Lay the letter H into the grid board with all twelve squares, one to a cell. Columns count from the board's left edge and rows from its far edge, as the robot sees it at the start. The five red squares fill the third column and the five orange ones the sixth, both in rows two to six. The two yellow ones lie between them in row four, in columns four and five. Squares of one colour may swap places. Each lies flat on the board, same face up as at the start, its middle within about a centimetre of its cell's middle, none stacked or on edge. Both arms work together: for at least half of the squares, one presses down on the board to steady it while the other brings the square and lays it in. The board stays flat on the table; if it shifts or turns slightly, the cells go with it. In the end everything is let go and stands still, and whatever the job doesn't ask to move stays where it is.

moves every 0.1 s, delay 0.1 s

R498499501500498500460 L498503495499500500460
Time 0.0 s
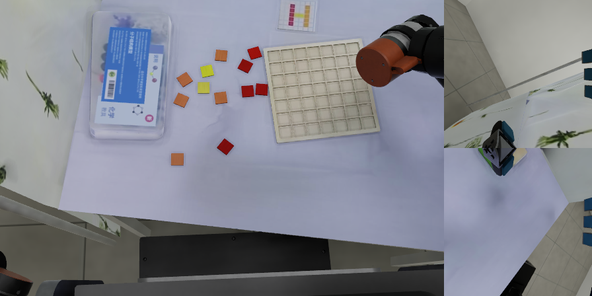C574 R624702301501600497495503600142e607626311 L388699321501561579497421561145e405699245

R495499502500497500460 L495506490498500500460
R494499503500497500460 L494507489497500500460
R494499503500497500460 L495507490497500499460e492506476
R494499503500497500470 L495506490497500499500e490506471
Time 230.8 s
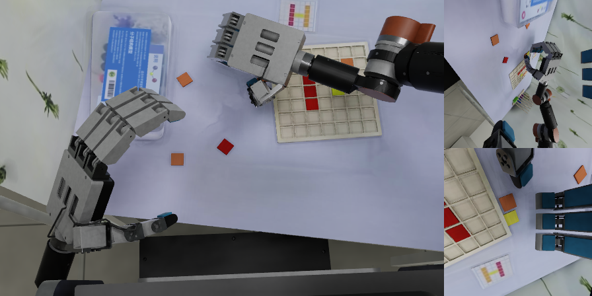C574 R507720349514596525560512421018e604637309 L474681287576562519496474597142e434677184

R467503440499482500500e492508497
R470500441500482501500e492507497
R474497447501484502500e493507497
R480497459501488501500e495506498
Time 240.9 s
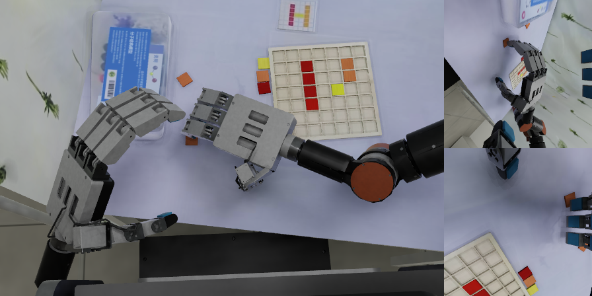C574 R505720310516598506551497414111e614654306 L474681287576562519496474597142e434677184

R508501509
R509500510
R510500511e506489504
R510500511e505488504
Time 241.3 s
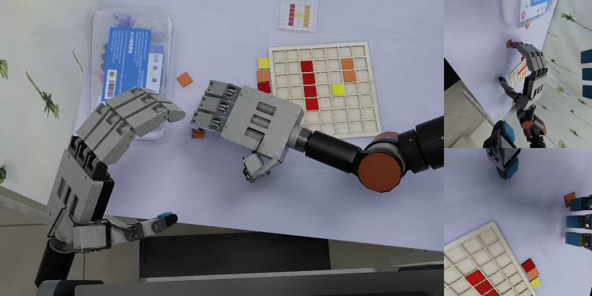C574 R509720314516599505550496414111e618652307 L474681287576562519496474597142e434677184

R510500511
R508500509
R508501509
R509501510
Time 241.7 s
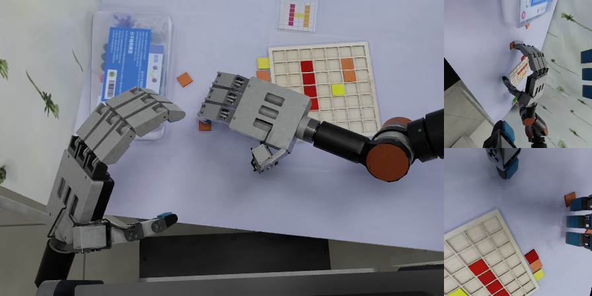C574 R512720319516599506551497414111e620648308 L474681287576562519496474597142e434677184

R510500511
R510500511e504489503
R510500511e503487504
R508500509
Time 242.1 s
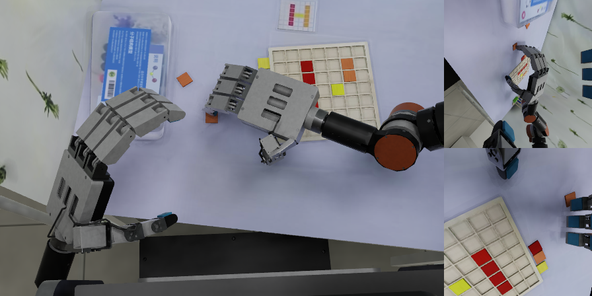C574 R515720323516599505550497414111e623646309 L474681287576562519496474597142e434677184

R508500509
R510500510
R510501511
R510500511
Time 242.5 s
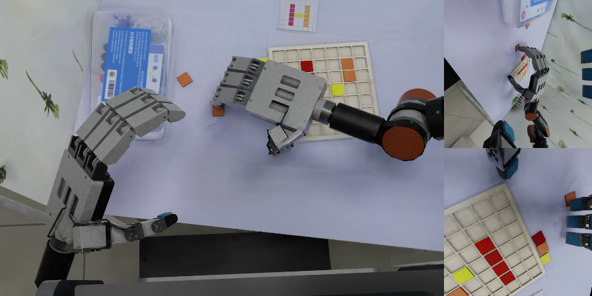C574 R519720327516599506551497414111e625643309 L474681287576562519496474597142e434677184

R510500511e502488503
R508500509e499488503
R508500509
R509500510
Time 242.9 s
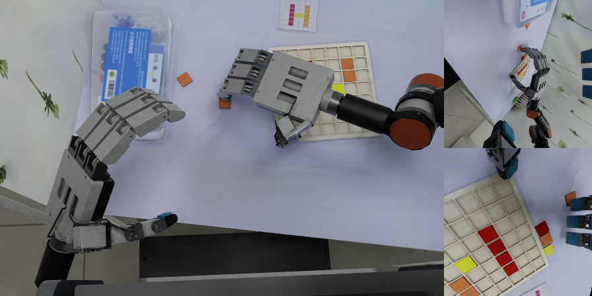C574 R522720331516598506551497414111e627640310 L474681287576562519496474597142e434677184

R510500511
R510500511
R509500510
R508500508e499491502
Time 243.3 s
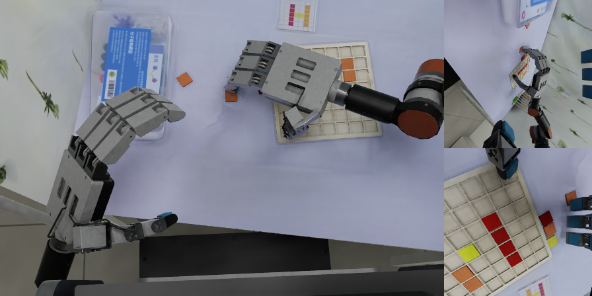C574 R526720335516599506551497414112e628638310 L474681287576562519496474597142e434677184

R504500504e497492502
R501500502
R500496500
R500493500
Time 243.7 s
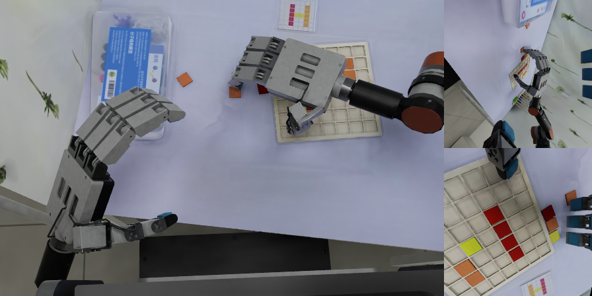C574 R528720337517598506550497414111e628636311 L474681287576562519496474597142e434677184

R496492498
R491492496
R490493495
R490493495
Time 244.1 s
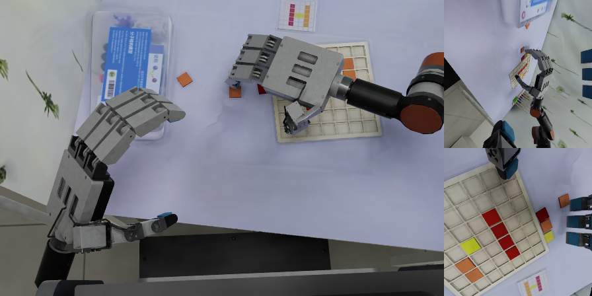C574 R526717336517598506550497414111e628634311 L474681287576562519496474597142e434677184

R489492495
R489492495
R494496497
R499499499
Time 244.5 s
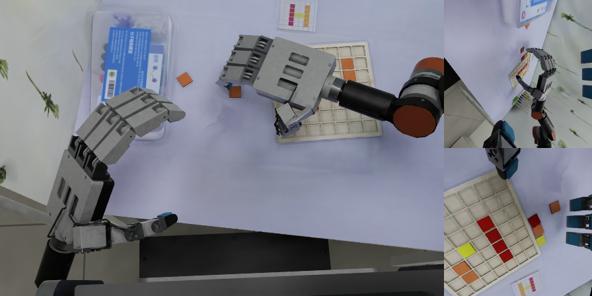C574 R521714334517598506550497414111e625633311 L474681287576562519496474597142e434677184

hold
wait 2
R496500501e498502500
R487498502501502502500e492508500
R476497504502505504500e485515499
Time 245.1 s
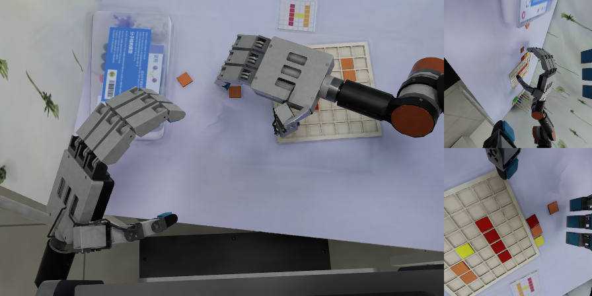C574 R520713334516598507550498413111e624635311 L474681287576562519496474597142e434677184

R469497505502507504500e478520497
R466497505501508503500e474524495
R466500504500510503500e471526493
R469502503499511502500e469526490
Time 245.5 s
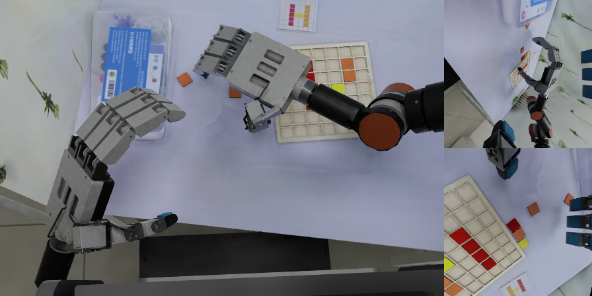C574 R507712337512599508539503408111e615643309 L474681287576562519496474597142e434677184

R475505501498511499500e471524489
R481508498497511498500e473522488
R486509495496509498500e477518489
R491509495495507498500e483512491
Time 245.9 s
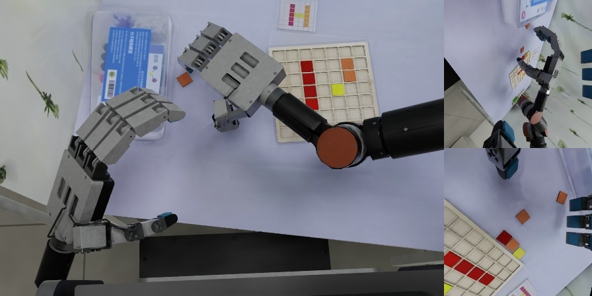C574 R497715337516599503521499402111e602653304 L474681287576562519496474597142e434677184

R495506496497504499500e490507494
R498501498e497503498
R500500499
hold
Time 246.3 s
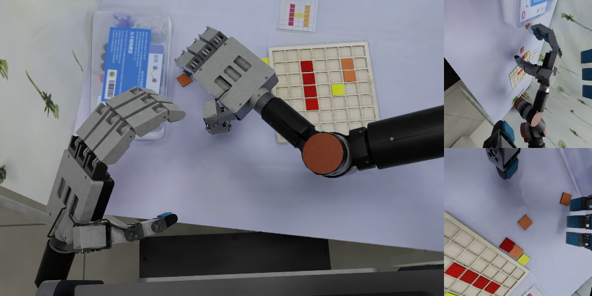C574 R496716336517598500518497402111e599656302 L474681287576562519496474597142e434677184

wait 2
R498505503
R497510505
R498509503e492492501
R500508500e493489503
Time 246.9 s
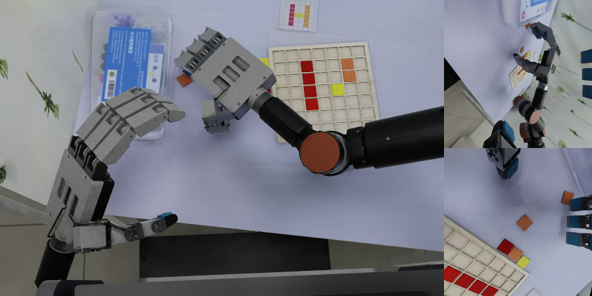C574 R495720337517599499517496402111e598656301 L474681287576562519496474597142e434677184

R501504500
hold
R505500500
R510500500e507492505
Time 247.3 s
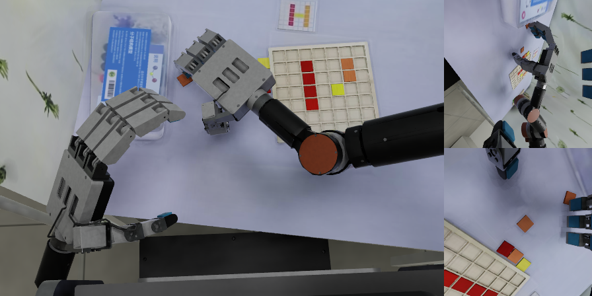C574 R496720337517599500518496402112e597653302 L474681287576562519496474597142e434677184

R513501501e508490506
R515500502
R515500502
R514501501
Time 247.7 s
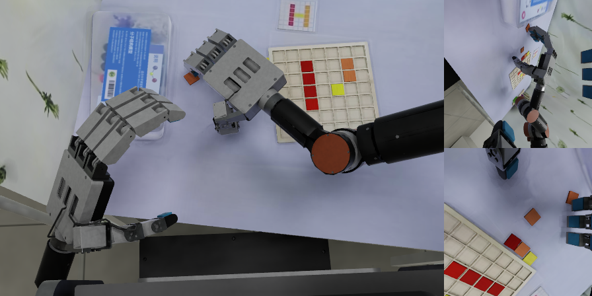C574 R501720338517599500518496402112e601651304 L474681287576562519496474597142e434677184

R512501501
R512500501
R514500501
R515500501
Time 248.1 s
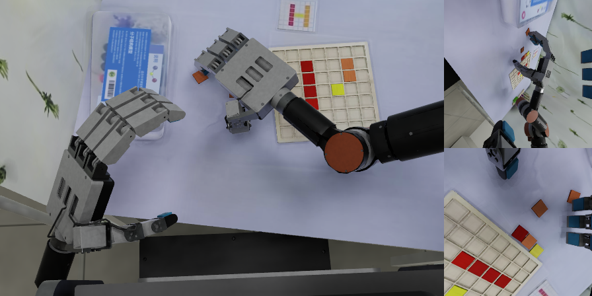C574 R507720338517599500518497402113e606650306 L474681287576562519496474597142e434677184

R514500501
R514501501
R514501501
R509500501
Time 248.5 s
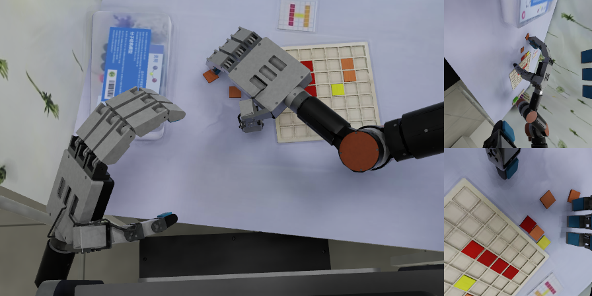C574 R512720339517599500518497402113e611649307 L474681287576562519496474597142e434677184

R509500501
R513500501e508493503
R514500501e510493503
R514500501
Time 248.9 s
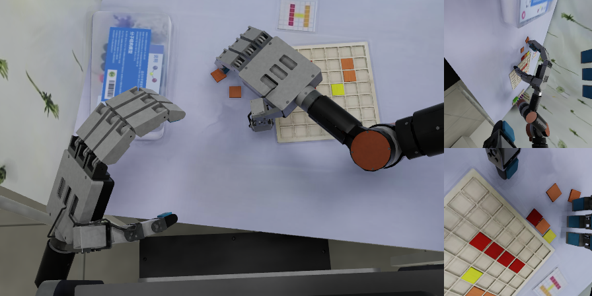C574 R517720339517599499518496402113e615648308 L474681287576562519496474597142e434677184

R514501501
R513501501
R509500501
R504500500
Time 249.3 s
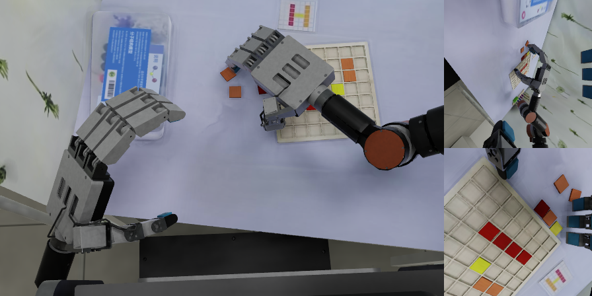C574 R522720340517599500518497402113e619646309 L474681287576562519496474597142e434677184

hold
R500496500
R500492500
R496490501500500500460
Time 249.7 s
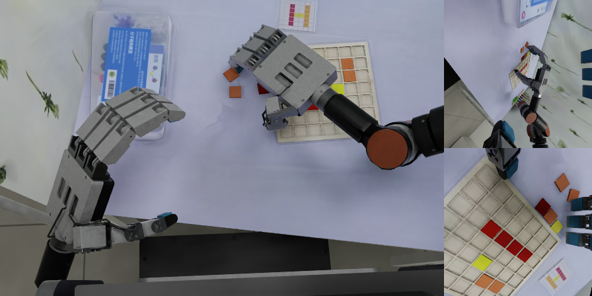C574 R523719339517598500518496402111e619645309 L474681287576562519496474597142e434677184

R492490502500500500460
R490490502500500500460
R490489501500500500460
R490489501
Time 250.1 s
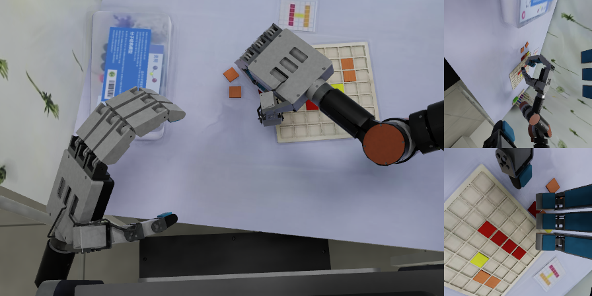C574 R519715340518598499517496402023e617643310 L474681287576562519496474597142e434677184

R490490502500500500495
R494494501500500500491
R498498500
hold
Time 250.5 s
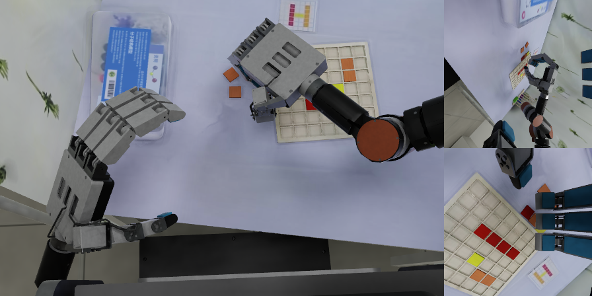C574 R517712341518598499517496402017e615641310 L474681287576562519496474597142e434677184

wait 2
R500502502501500501500e499501500
R500507509502502502500e496504499
R499513516503504504500e491508497
R497516520504505507500e488511496
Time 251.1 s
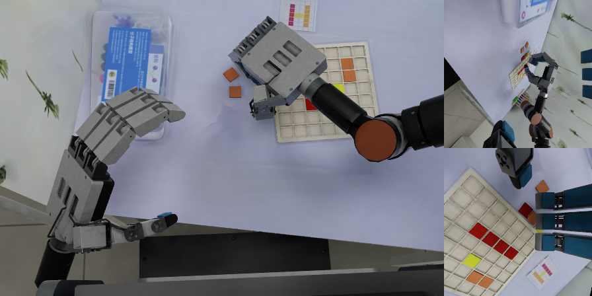C574 R516714344515599501515499401018e614643309 L474681287576562519496474597142e434677184

R497516522505504507500e486512495
R496513521506502508500e486512494
R494509517507501509500e486512494
R493506513506499507500e487511494
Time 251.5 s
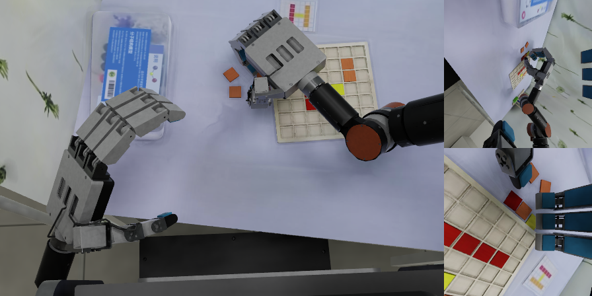C574 R514720353501600508509508401018e609647307 L474681287576562519496474597142e434677184

R494503509505498505500e491508495
R496501505503499503500e494505497
R498501501e498502499
hold
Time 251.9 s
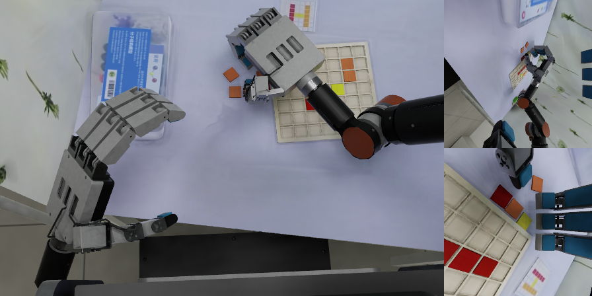C574 R511721356493599513510514402018e605651305 L474681287576562519496474597142e434677184

hold
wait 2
L502501500e500501501
L508501500501503501500e500503504
L516500499501507503500e500507509
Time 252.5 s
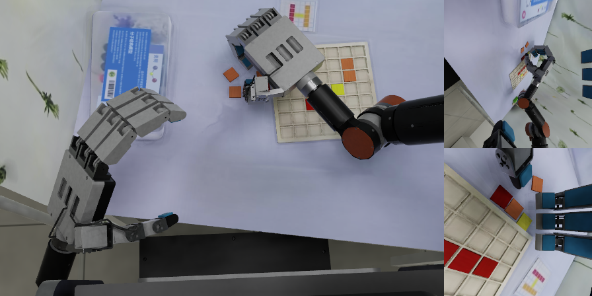C574 R511721356493599513510514402018e605651305 L476681287576563518499474597141e434678186

L522502499502510505500e500508512
L527503498503512507500e501510516
L531505497503513509500e501510518
L533508496502514510500e501511521
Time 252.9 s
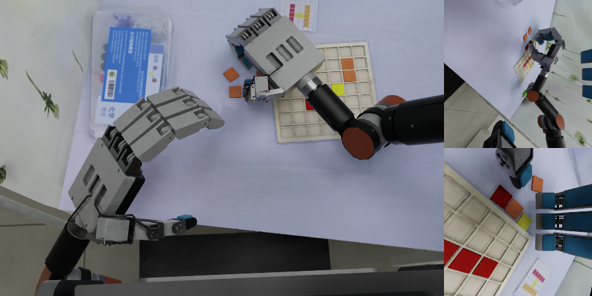C574 R511721356493599513510514402018e605651305 L486682286572569508516473595141e433681191

L533511496502515512500e501511525
L531515496503515514500e501511528
L528518497502515515500e501511530
L525521499502514516500e501509531
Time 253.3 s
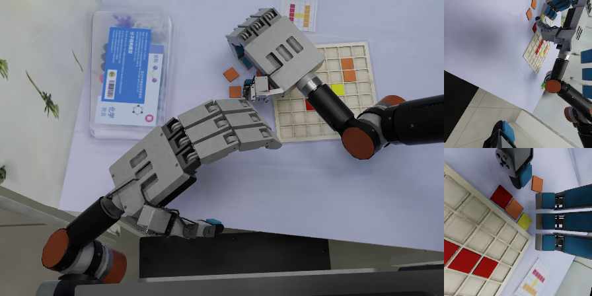C574 R511721356493599513510514402018e605651305 L502690284554584492547479586141e433686203

L521523502502512518500e502508532
L516524504501511519500e501506532
L510525507502509519500e501504531
L505524510502507519500e501502529
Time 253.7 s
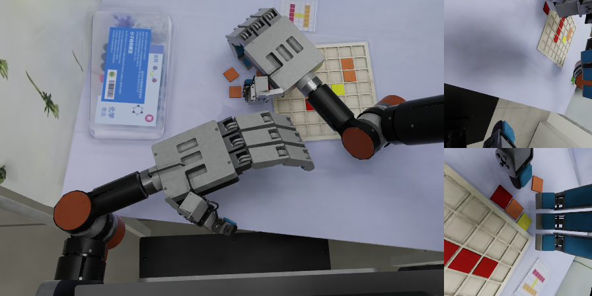C574 R511721356493599513510514402018e605651305 L509700285529595485563493577142e433689215

L501523512502505518500e501501528
L498520514503503517500e502500525
L496517515502502515500e502498523
L495514515502501513500e502498520
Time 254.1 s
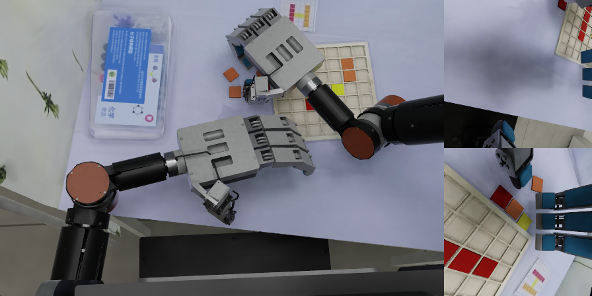C574 R511721356493599513510514402018e605651305 L508710290500599485568511573142e433689227

L494511513502500511500e502497515
L495507510501500508500e503497510
L498503506501500504500e503498506
L500501502e503498500
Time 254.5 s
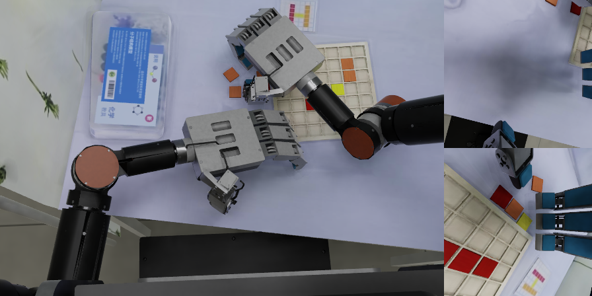C574 R511721356493599513510514402018e605651305 L506715295486598486566520573141e433689233

hold
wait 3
L500504500e499501500
L500513500e498502498
L499515500e498502497
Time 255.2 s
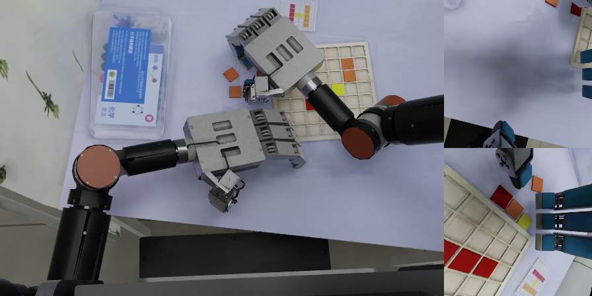C574 R511721356493599513510514402018e605651305 L506717296485598488566519573141e432689234

L499508499e499501499
L500502500
hold
hold
